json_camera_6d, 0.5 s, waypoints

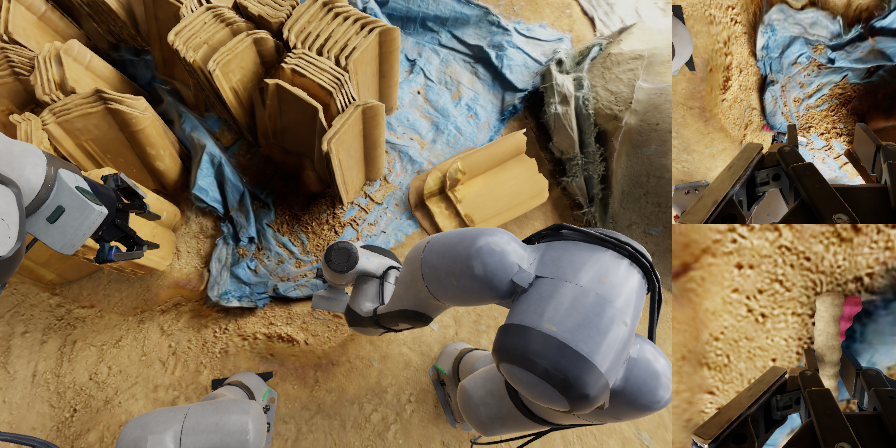R 11 170 993, 0 31 95, -99 -14 4, 24. L -314 13 565, 17 28 95, -13 -95 30, 49. Camera 1015, 0 -30 -95
{"right": {"position": [0.011, 0.170, 0.993], "rotation": [-0.150, 0.941, -0.304, -0.989, -0.144, 0.042], "gripper": 0.024}, "left": {"position": [-0.314, 0.013, 0.565], "rotation": [-0.977, 0.170, 0.127, -0.126, -0.946, 0.298], "gripper": 0.049}}

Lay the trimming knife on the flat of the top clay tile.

{"right": {"position": [0.012, 0.169, 0.990], "rotation": [-0.150, 0.941, -0.304, -0.989, -0.144, 0.043], "gripper": 0.000}, "left": {"position": [-0.314, 0.013, 0.565], "rotation": [-0.977, 0.170, 0.126, -0.126, -0.946, 0.298], "gripper": 0.049}}
